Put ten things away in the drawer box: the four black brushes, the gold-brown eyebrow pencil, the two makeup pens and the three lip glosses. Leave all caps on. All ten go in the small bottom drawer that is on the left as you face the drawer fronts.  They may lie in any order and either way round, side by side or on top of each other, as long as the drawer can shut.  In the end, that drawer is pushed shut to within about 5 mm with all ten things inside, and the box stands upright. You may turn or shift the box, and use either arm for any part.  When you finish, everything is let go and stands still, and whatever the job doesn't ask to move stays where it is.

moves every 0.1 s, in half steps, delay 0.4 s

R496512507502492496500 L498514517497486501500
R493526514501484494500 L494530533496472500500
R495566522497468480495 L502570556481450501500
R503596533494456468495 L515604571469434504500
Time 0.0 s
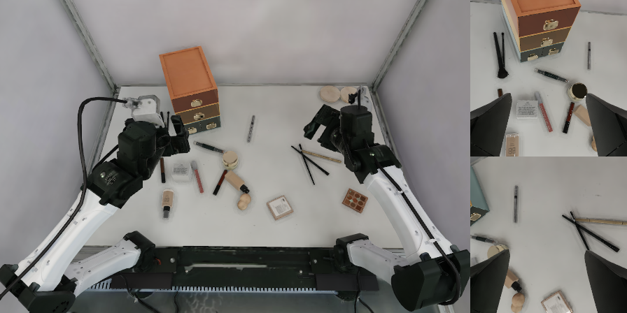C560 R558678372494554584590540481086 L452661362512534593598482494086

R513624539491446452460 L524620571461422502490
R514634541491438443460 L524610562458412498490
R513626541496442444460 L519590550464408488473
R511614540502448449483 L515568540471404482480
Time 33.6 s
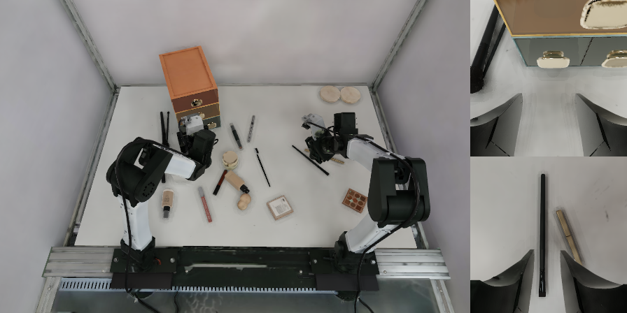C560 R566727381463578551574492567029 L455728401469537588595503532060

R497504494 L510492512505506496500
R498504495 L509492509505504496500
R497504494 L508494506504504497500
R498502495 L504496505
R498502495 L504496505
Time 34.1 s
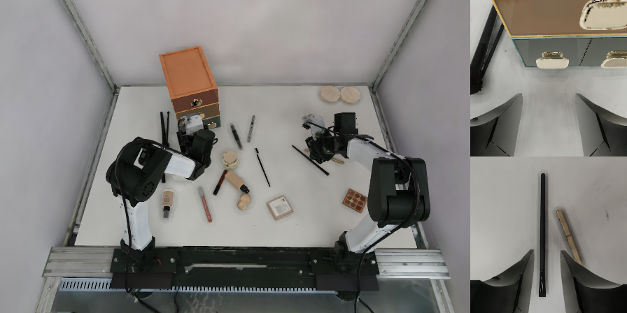C560 R566727381463578551574492567029 L455728402470537588595502531060

R498502495 L503496504
R498502495 L503496504
R498502495 L501496503
R500502496 L501496503
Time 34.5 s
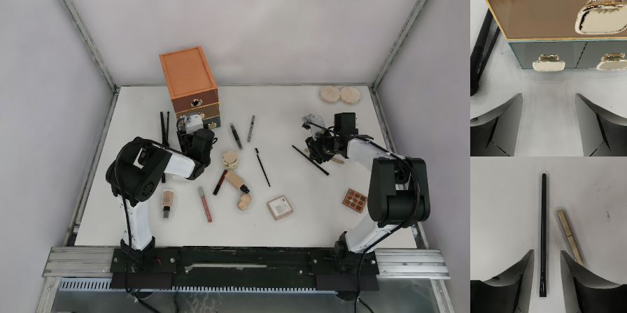C560 R566727381462578550574492567029 L456728402472537589595500530060

L501496503
L501496503
L501496503
L501496503
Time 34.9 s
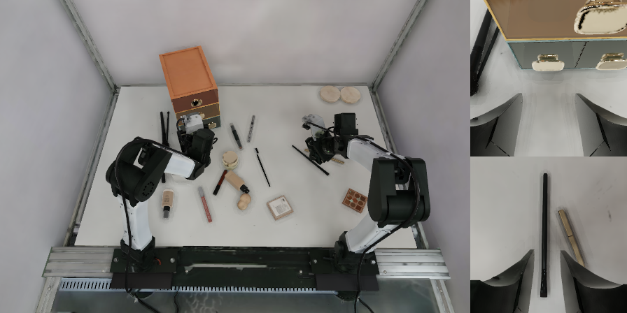C560 R565727380461578550574493567029 L456728402472537589595500530060

hold
hold
hold
hold
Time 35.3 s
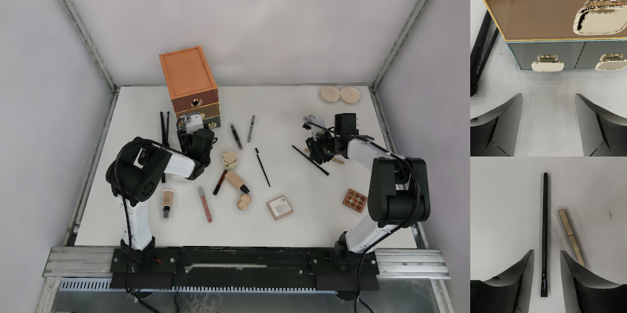C560 R565727380461577550574494567029 L456727403472536589595500530060

R499514502496500500500 L495502513500498500500
R498526504493500501500 L490502528501494498500
R499538506489500499500 L485504542503492499500
R498540508488500501500 L483506545503490499500
R498530512493500501500 L485510537501492498500
R500518518496500500500 L489506530501494498500
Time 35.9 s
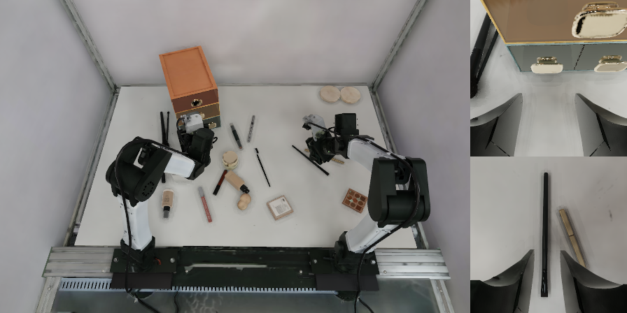C560 R565728380461578549574495567029 L456727404472535589595499531060

R500508522 L493504517500496500472
R499504524 L499506506500498500472
R499502524503500499500 L501508498497500501480
R500506521 L501508498497500501493
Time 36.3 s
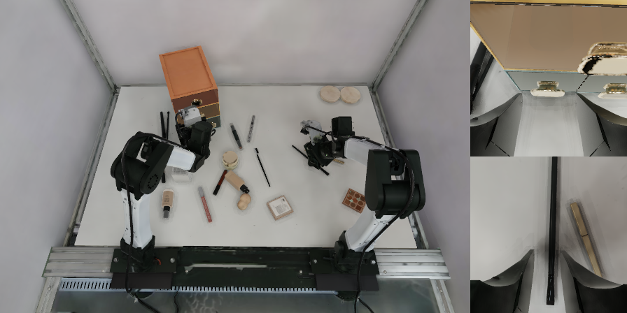C560 R565736378461582542574501568029 L453727412468534588594498535060

R500506518500500500471 L502508496497500501493
R500504513498500499472 L502508496497500501493
R500506509498500499483 L502508496497500501504
R497506505496500500495 L501508498
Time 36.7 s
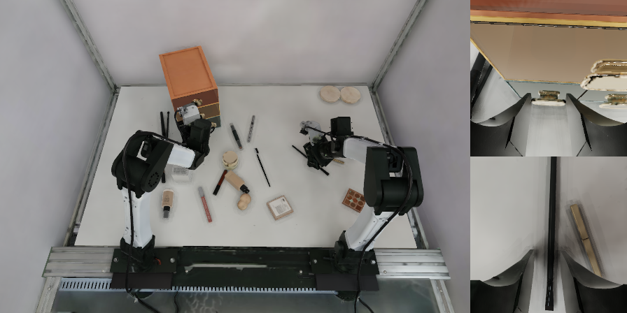C560 R565737379461582542574501568029 L453727413467533588593498536039

R498506504496500500495 L501508498497500501490
R498506504496500500495 L501508498
R498506504 L508516477489504503504
R498506504 L513524457479508505500
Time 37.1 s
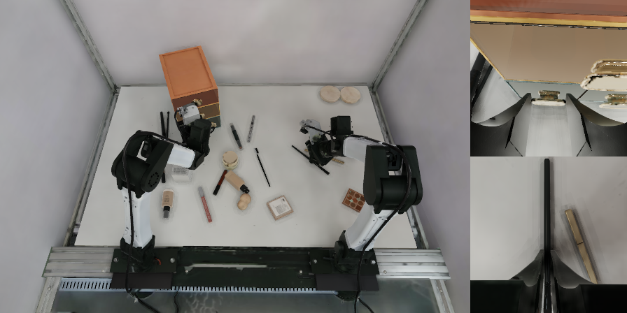C560 R565737380461581543573500568006 L453727413467533588593498536039

R498506504 L520528423471506503500
R498506504 L527530388464502504490
R501488498492502498495 L537532357461500502490
R505470491490506497495 L540532343459500501490
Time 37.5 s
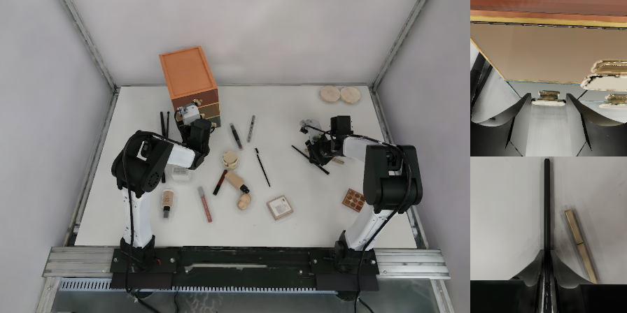C560 R565737381460581543573500568006 L453727413467533588593498536039

R478438502497524496495 L537530339459502501504
R451408520506540497495 L531528338460502499500
R404394536520562501495 L531524342462502498490
R364386548530574507495 L531520347465502497490
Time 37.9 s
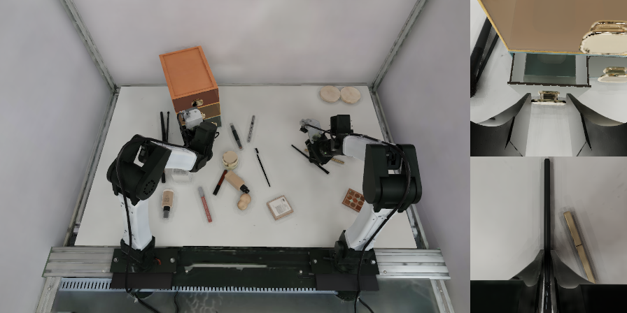C560 R565737381460582541573502568006 L458727401467543584593499537039

R351410543530576511495 L528516366471502496490
R354430541528574515495 L525512380475504496504
R383460538524560515495 L520508406481504497500
R406488536518546514495 L518506428487504495490
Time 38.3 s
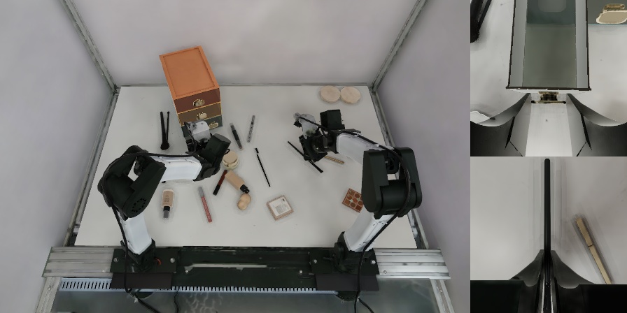C560 R552728381468583547583501555006 L465727383469554578593500536039

R450516530508530506495 L511504449490504497490
R481526524502520501495 L506504463492504498504
R495504527506516501495 L502504470494504499500
R494482529512512502495 L502504471494504499490
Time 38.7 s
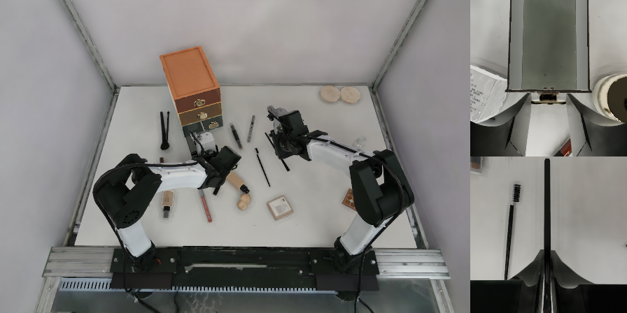C560 R528724382475578557593502537006 L470727371471560575593500536039

R495470531515510501495 L501504473494504499490
R495468531515508501495 L502504471494504499504
R496470529515508501495 L502504471494504499500
R497472528515508501495 L501504473494504499500
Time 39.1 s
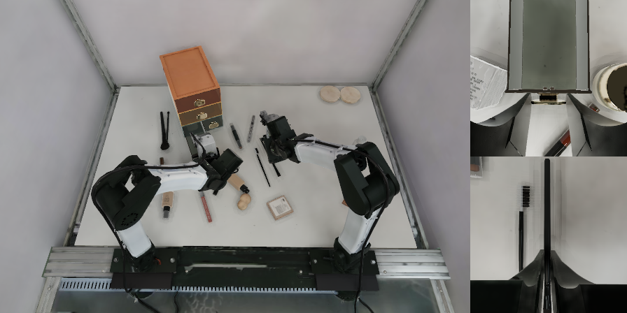C560 R526731381478582554595504532006 L470727370471560574593500536039

R496474525513508500495 L501504473494504499490
R496474525513508500495 L501504473494504499490
R496474525513508500495 L501504473494504499504
R498474526513508500495 L501504473494504499500
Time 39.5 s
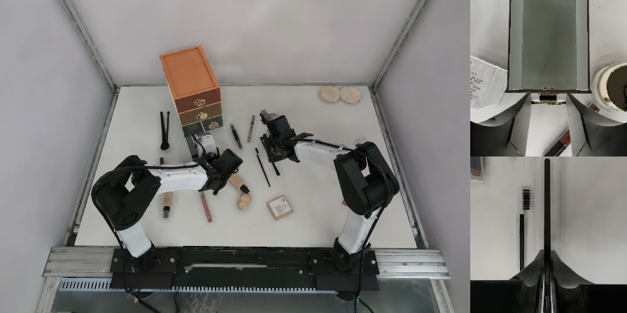C560 R526730381478581554595504532006 L470727370471560574593500536039

R498474526513508500495 L500504475494504499500
R497476523513506500495 L499504481496504500490
R499480520511506501495 L499504486
R498480517511504501495 L499504488497502501504
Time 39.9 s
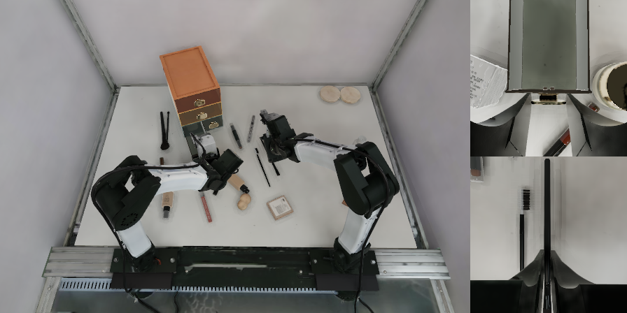C560 R526730382479581555595504531006 L470728369472561574594500535039

R498480517511504501495 L498502490
R496482516511504501495 L498502490
R498482517511504501495 L498502490
R499482515509504500495 L498502490497502501490
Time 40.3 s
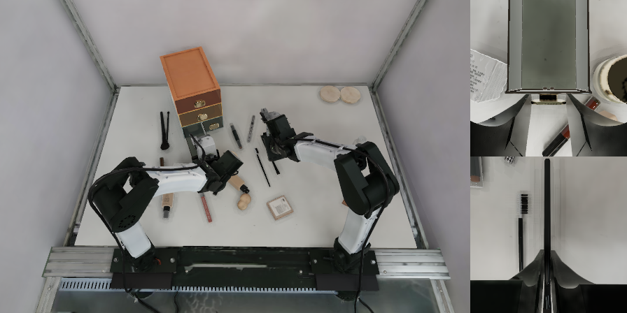C560 R526729383479580556595503530006 L470728368473562574594500535039

R499482515509504500495 L498504490497502501504
R500482513509504500495 L498504490
R500482513509504500495 L497504492
R499482515509504500495 L497502492497502501490
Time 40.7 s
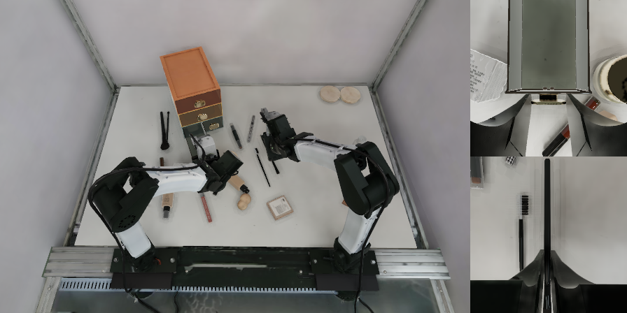C560 R526729383479580557595504530006 L470728368473562574594500535039

R498482512509504500495 L497502492
R498482512509504500495 L497502492499502502504
R498482512509504500495 L498502495
R500482513509504500495 L498502495
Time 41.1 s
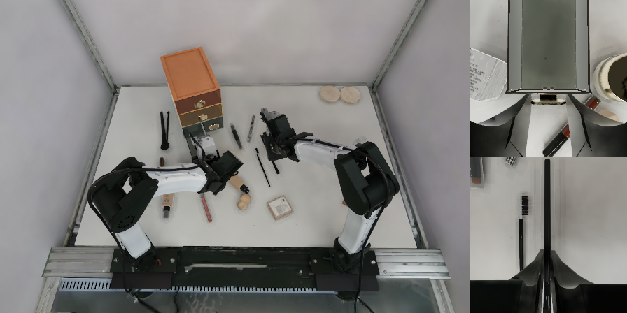C560 R526729383479580557595504530006 L470728368473562574594500535039

R500482513509504500495 L498502495
R500484513509504500495 L498502495
R498484512508504502495 L498502495
R498484512508504502495 L498502495499500502490
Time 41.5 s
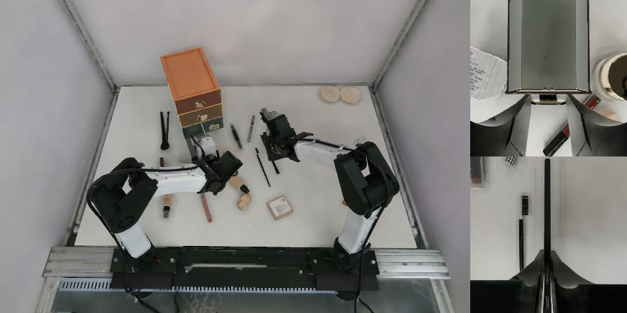C560 R526729383479580557595503530006 L470728367473562574594500534039

R498484512508504502495 L498502495
R499484511506504501495 L498502495499500502504
R499484511506502501495 L498502495
R499484511506502501495 L498502495
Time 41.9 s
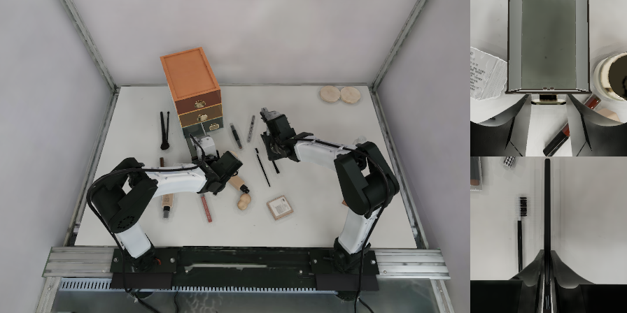C560 R526729383480579557595503530006 L470728367473562574594500534039

R499484511506502501495 L497502496
R497486510506502501495 L497502496499500502490
R497484510506502501495 L496502498
R497486510506502501495 L496502498499500502504
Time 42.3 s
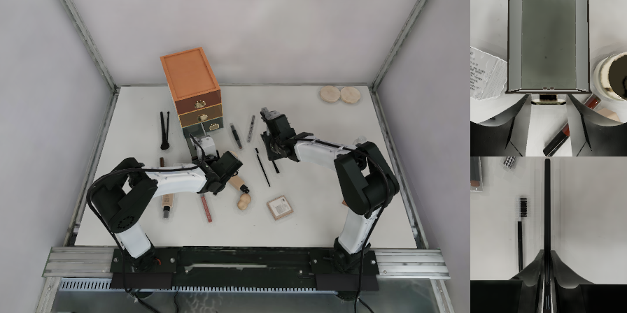C560 R526729384480579557596503529006 L471728367473562574594500534039

R497484510506502501495 L496502498
R497484510506502501495 L496502498
R498504508501502498495 L496502498499500502518
R497520505495500497495 L496502498499500502518
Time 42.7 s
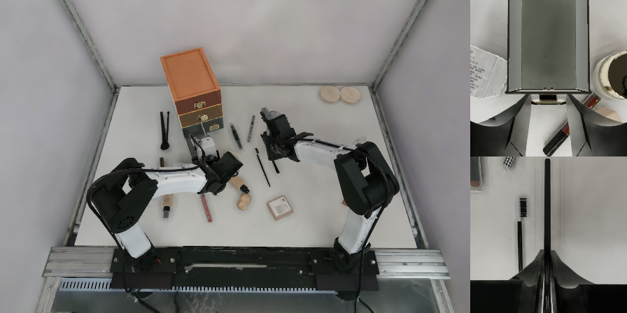C560 R526729384480579558596503529006 L471728367473562574594500534039

R498532508493500496495 L496502500499500502515
R500540509491502495495 L490498506
R499536506493500496495 L489498508
R498526508495500497495 L490496511
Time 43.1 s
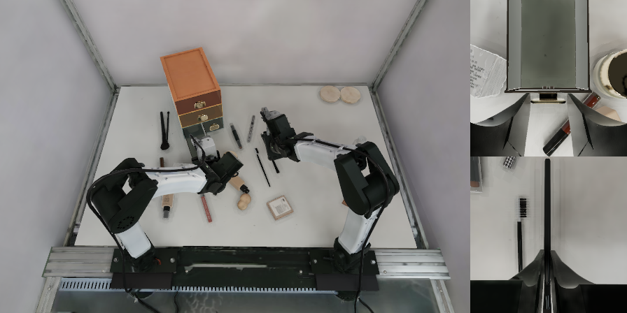C560 R526729384480579558596503529006 L472728366475564573594500533055

R497512505498500499517 L483492489501496507500
R497504505500500500517 L476486469495494513500
R498500504500500500515 L485440467497498510500
L495396479500502504500
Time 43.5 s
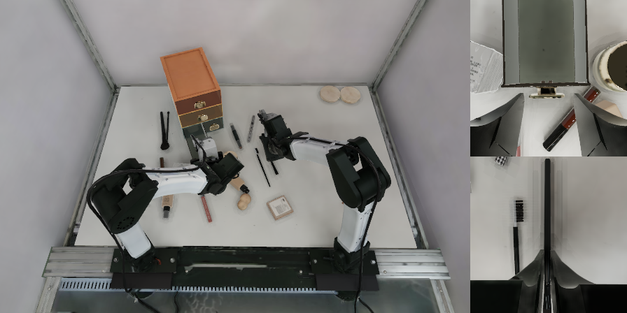C560 R526735385482582554596502529006 L472728365475564573595500532056

L488360539509506487500
L478346590517512473500
R502486492496498498500 L434390630517516473500
R503470481490494497500 L406428656518518478500
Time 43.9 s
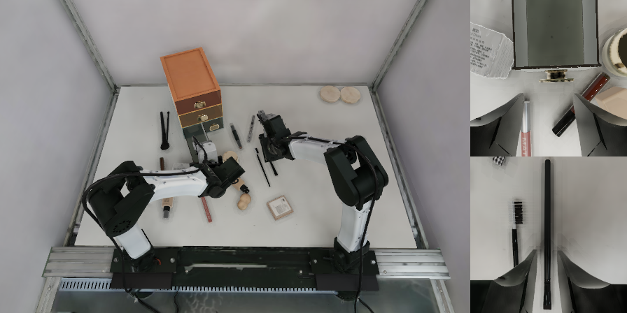C560 R526735385482582554596502529022 L470725359473567570595506530056

R524442481492476498500 L399472662517524484487
R544414480496458500500 L397504653517530489487
R591410482504428500500 L392526649515530492486
R625414487513404500500 L389540650514526494495
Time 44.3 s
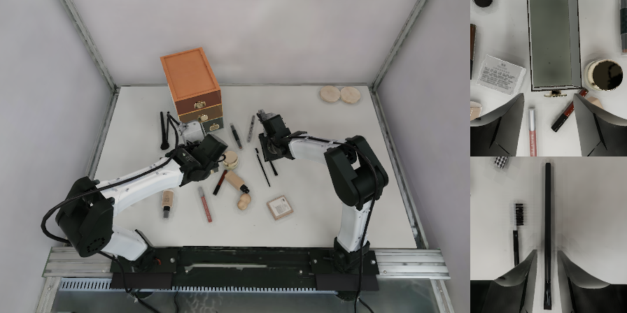C560 R526735385483583553596502529022 L461705373484565574594488531056

R645442482517390498507 L394550641514522496500
R649478466514382494507 L399546637516518499500
R639506460511390492506 L418530626520512501500
R624508466512400495500 L431520618523508503500
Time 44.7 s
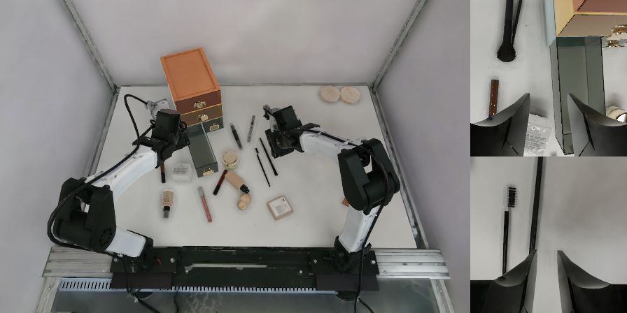C560 R538723386472583549588501548022 L441710391492566575595481527040

R598516486514424499500 L456516588518506505500
R577528495512444499500 L474520563511504506500
R533544488503464504500 L481504549512504507500
R503546486495476506500 L480488546515502506500
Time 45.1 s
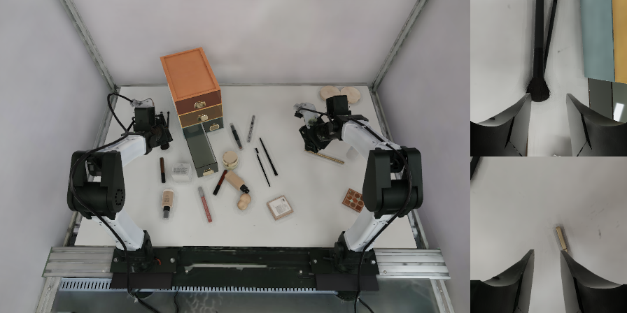C560 R567720386459582540561493579029 L426725403495570571595480526039

R486528488494484508500 L480478546518500505500
R481512490494488511500 L480476546518500505500
R482500491497490510500 L479476543516500504500
R481496490499492511500 L479478543516500504500
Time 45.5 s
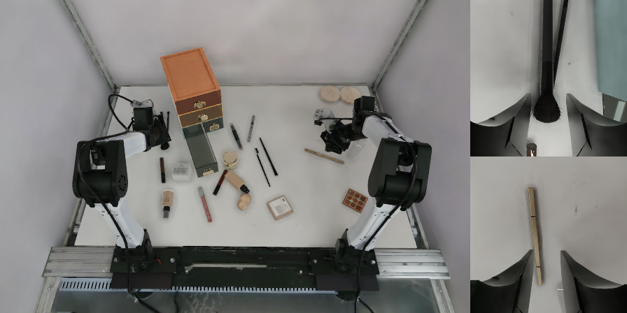C560 R580726387455582535546488588030 L426730405496571570595481524039

R481498485496494512500 L479478543516500504500
R482500484496494512500 L479478543516500504500
R482500484496494512500 L479478543516498504500
R482500484496494512500 L479478543516498504500
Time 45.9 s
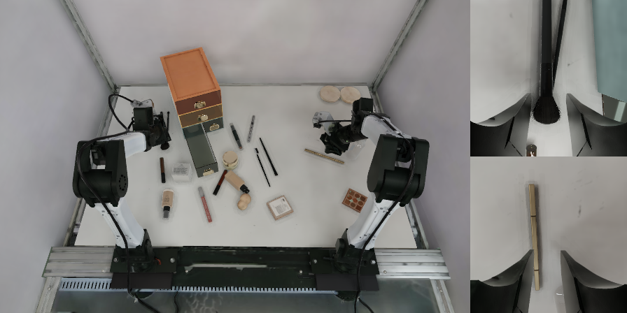C560 R580728388455583534544488589030 L426730405497571570595481524039

R482500484496494512500 L479478543516498504500
R482500484496494512500 L479478543516498504500
R483502484495496509500 L478478542516498504500
R489502487496498507500 L481480540515500506500
R494502490 L483486527512500504500
R496504491 L485490519507500504500
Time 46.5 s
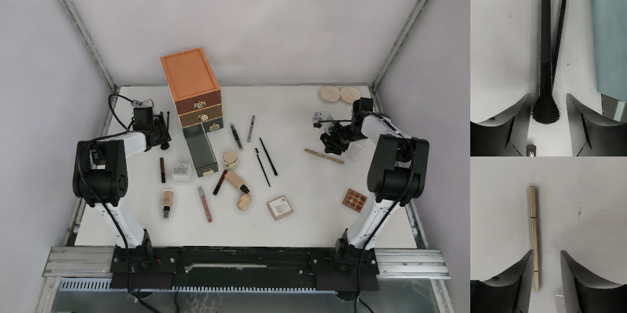C560 R579727387452582533543489590030 L426730406497571571595481523039

R497504492 L486492518505498503500
R497504492 L487494516505498503500
R498504490 L488494514505498503500
R498504490 L487496511
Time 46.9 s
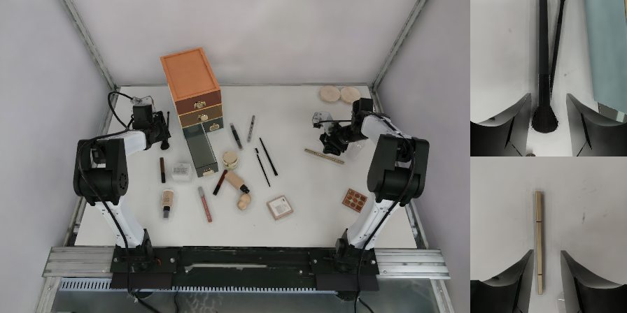C560 R577727387450581532542490590030 L425728409497568573596481522039

R498504490 L487496511
R498504490 L486496513
R498504490 L488496514
R498504490 L487496511
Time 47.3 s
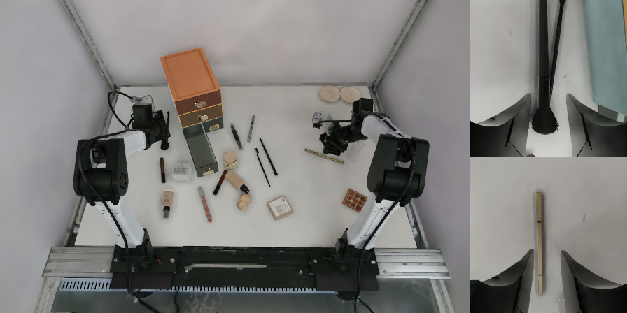C560 R577727387450580532542491590030 L425727409497568574596481522039

R499504493 L486496513
R500500496 L486496513
L486496513
L487496511
L489496512
L489496512
L489496512
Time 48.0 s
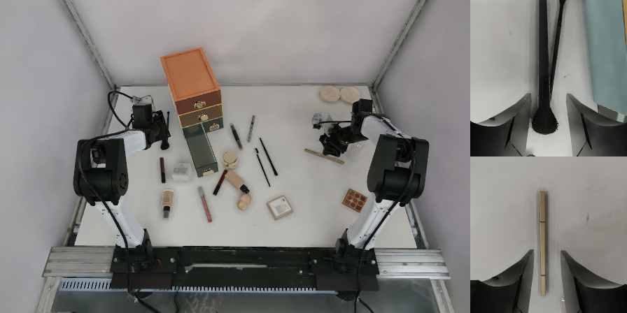C560 R577728386450581531542492590030 L425728409497568574596481522039

L489496512
L490494511
L490494511
L490494511
R500514500497498501500 L493510510500498500500
R497528501493498501500 L495526509494500499500
R497538501490498502500 L494534511493500501500
R497550501487498502500 L494534511493498501500
R496548503487498502500 L496528507494500499500
R499538506490498502500 L496520507
R499526511 L497516505497500501500
R500518513497500501500 L498516504
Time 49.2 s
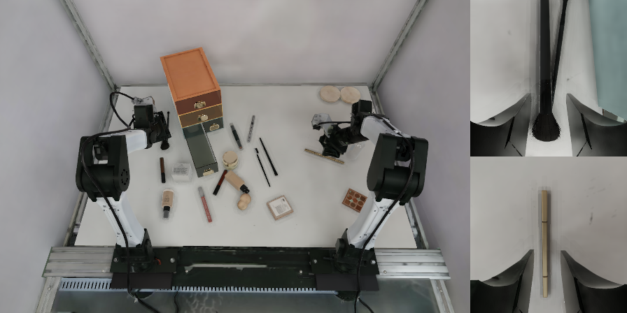C560 R577731385449581528542495590030 L425732410497570571596482523039

R501516516 L497510505498500499461
R500516518498500499500 L497508505498500499461
R500514518498498499471 L496508503498500499476
R500510518500498500471 L496508500497498501486
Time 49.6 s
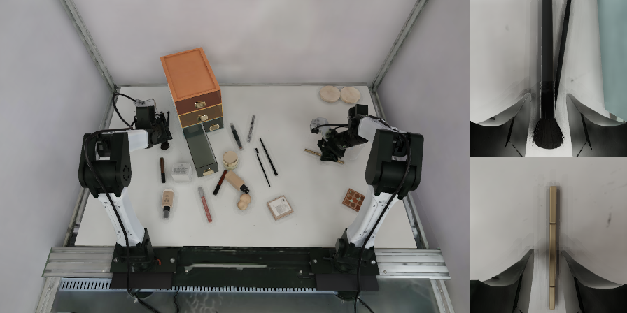C560 R577736383448582524542501591030 L425735410497571570596482523039

R501506516500498500482 L496508498497498501486
R498506512500500500495 L496506498497498501486
R498506512500500500495 L494506499
R498506512500500500495 L494508499
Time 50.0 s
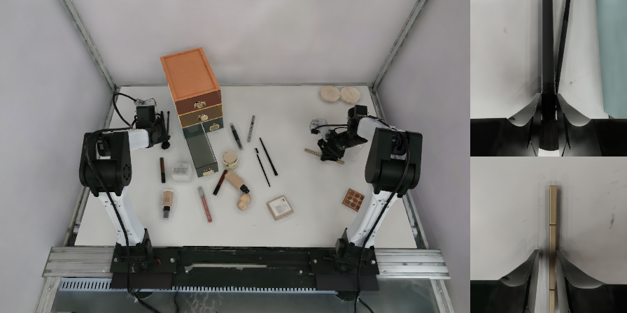C560 R577737384448582523542501591006 L425735411497571570596482522016

R500506513 L494508499
R500506513 L495508497
R499506511 L490492488493498501490
R500506509 L485478476486498501490
R500486509 L495452432480494503490
R501466507498504499495 L502428388477492506490
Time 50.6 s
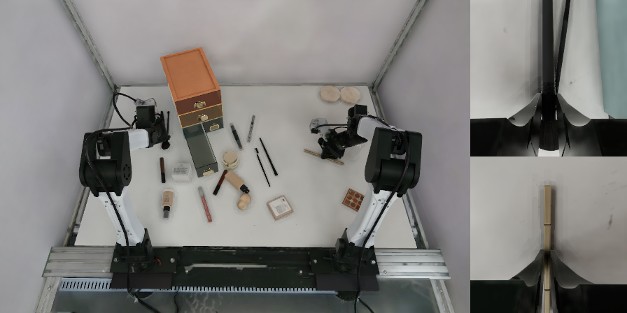C560 R577737384448582523542501591006 L425735411497571570596482522016

R470442514503518499495 L517402344474488507490
R438420519510532498495 L530394319471486507490
R392412511515556501495 L547404312466484509490
R358414504519572503495 L551422305460482511490
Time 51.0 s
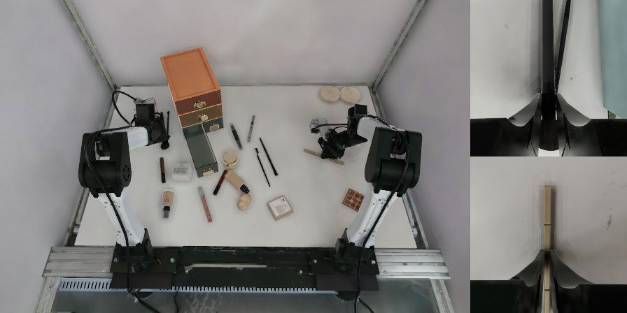C560 R577736384448582523542502591006 L425731406497575566596484524016

R345434493517590507495 L557434315460478511490
R352450494515604510495 L560426330465476511490
R355464492513608514495 L595428389481476506490
R356468490515608515495 L626438437493478501490
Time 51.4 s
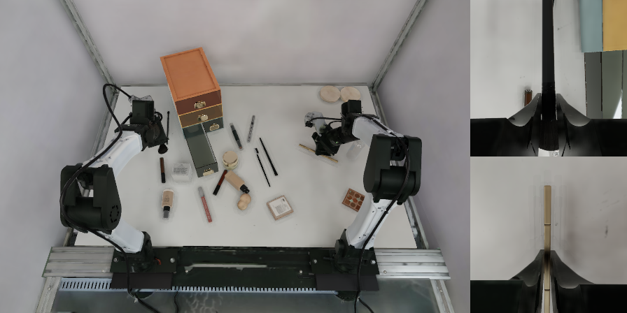C560 R562727382451581532555501583006 L433709385493578562595487527016

R361470493517594516495 L626498501499482497490
R366474493518580516495 L614552549499484497490
R391490501515560515495 L569590559497482501490
R403504512514544512495 L546586558501486503490
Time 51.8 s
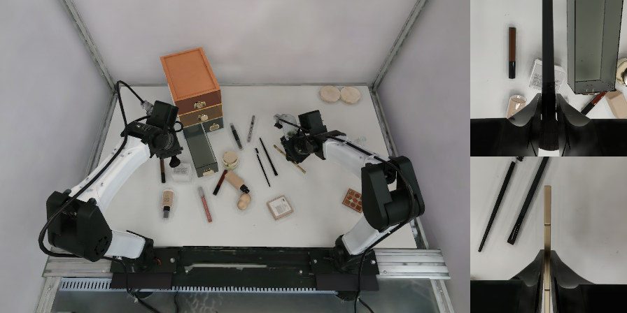C560 R534723374464581547580502559006 L452696368492583555595490529016

R440518525511530506495 L522556543505490503490
R467522528509522500495 L502538530505492503490
R486506535511518501495 L491522518504494505490
R488490536515514501495 L485516510502494505490
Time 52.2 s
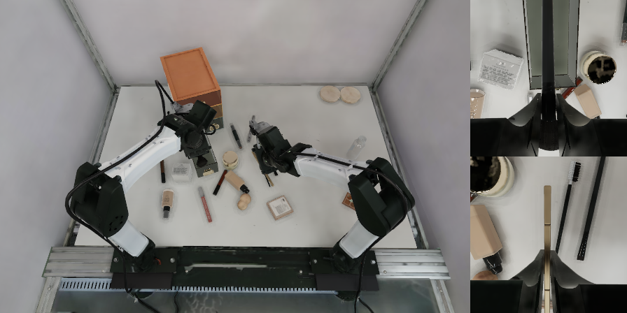C560 R514724366472580553591505540006 L467708374490587549594492533016

R487478538517512502495 L485514503501494507490
R487474538519510503495 L482514500499494506490
R488476536519510503495 L482514500499494506490
R489478535517510502495 L482512500501494507490
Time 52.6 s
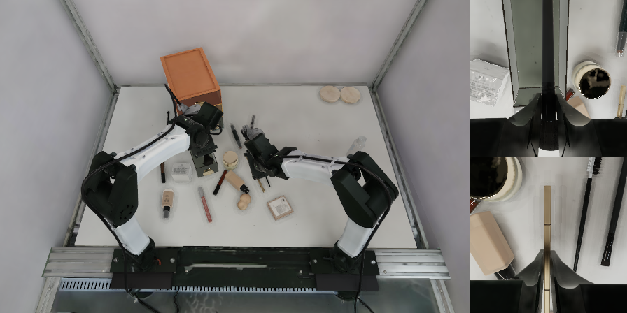C560 R512730365476582551593506535006 L470711377492586551594489533016

R491480534517510502495 L481514497499494506490
R491480534517510502495 L481512497499494506490
R491480534517510502495 L481514497498494508490
R490480531515508501495 L481514497498494508490
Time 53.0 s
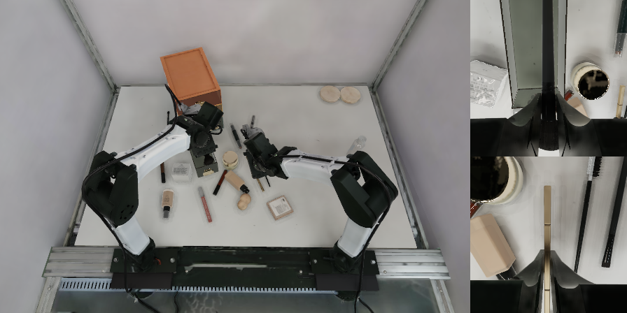C560 R511729366475582552593506535006 L470712377492586551594489533016

R490480531515508501495 L481514497498494508490
R490480531515508501495 L481514497498494508490
R490480531515508501495 L481512497498494508490
R490480531515508501495 L481512497499494506490
R490480531515508501495 L484510496499496506490
R491482529515508501495 L485510494498496504490
R495488522512508499495 L487510495
R498496512507504499495 L487510495
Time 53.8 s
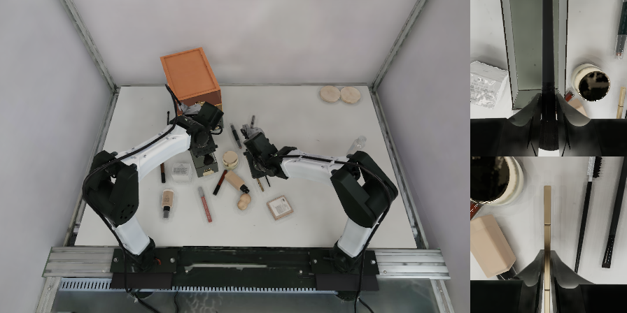C560 R511729366475581553594506535006 L470712378491585551594490533016

R497500505 L488510493
R496500503 L488510493
L488510493
L488510493
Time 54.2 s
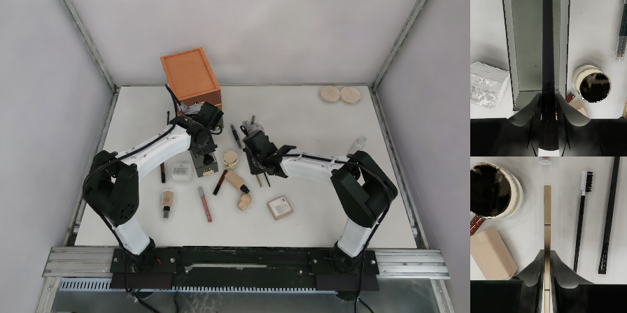C560 R510727370476578558595505532006 L469712378490585551594490534016

L488510493
L489508494
L495502497
hold
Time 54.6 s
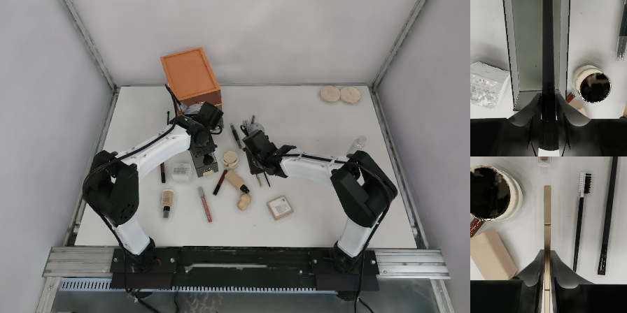C560 R510727370476578558595505532006 L469712378490585551594491534016

hold
hold
hold
hold
